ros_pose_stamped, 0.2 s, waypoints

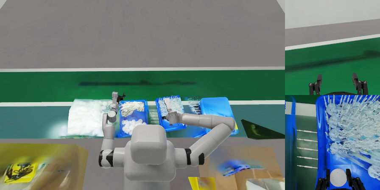R 343 -161 88, 35 4 -94, 11 -99 0, 36. L 563 237 116, 96 -13 -26, -14 -99 -3, 70. Camera -87 36 1318, 46 0 -89, -2 -100 -1
right_pose: {position: {x: 0.3435, y: -0.1609, z: 0.0877}, orientation: {x: -0.983, y: -0.054, z: -0.178, w: 0.009}}
right_gripper: {position: 0.0364}
left_pose: {position: {x: 0.5634, y: 0.2368, z: 0.1164}, orientation: {x: 0.792, y: -0.067, z: 0.606, w: 0.030}}
left_gripper: {position: 0.0700}

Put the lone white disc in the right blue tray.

right_pose: {position: {x: 0.3377, y: -0.1874, z: 0.0764}, orientation: {x: -0.984, y: -0.049, z: -0.172, w: 0.005}}
right_gripper: {position: 0.0243}
